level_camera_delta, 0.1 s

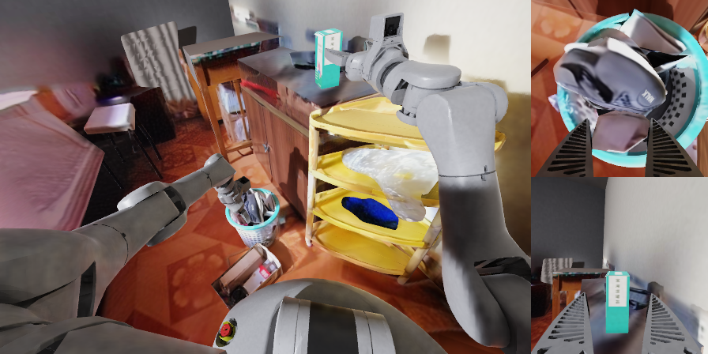R 212 138 691, -11 -5 99, 99 -2 11, 103. L -210 751 650, -1 96 28, 71 20 -67, 95. Base. Head 14 41. Camera 992, -8 64 77, 99 12 0

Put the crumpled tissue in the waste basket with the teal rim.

R500500500500500500502 L504486497500500499501 B500500500
